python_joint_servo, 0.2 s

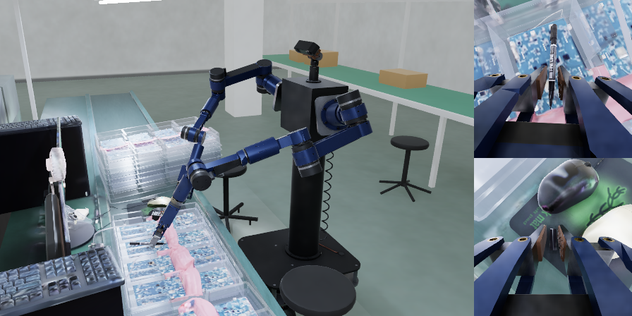R joints -9 87 -42 81 37 22, 607 20 21, 44 34 -83, 61 -79 0, 17. L joints 14 63 -24 60 -45 -158, 772 361 68, 46 -18 -87, -38 -92 -1, 16. Camera 932 1681 859, -32 -88 -34, -94 34 0
right.servo_j([-0.165, 1.524, -0.736, 1.421, 0.638, 0.391])
right.gripper.move(0.017)
left.servo_j([0.250, 1.097, -0.418, 1.052, -0.784, -2.750])
left.gripper.move(0.016)

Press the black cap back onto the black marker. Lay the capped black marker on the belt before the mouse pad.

right.servo_j([-0.165, 1.525, -0.737, 1.417, 0.637, 0.394])
right.gripper.move(0.000)
left.servo_j([0.251, 1.098, -0.418, 1.049, -0.784, -2.746])
left.gripper.move(0.000)
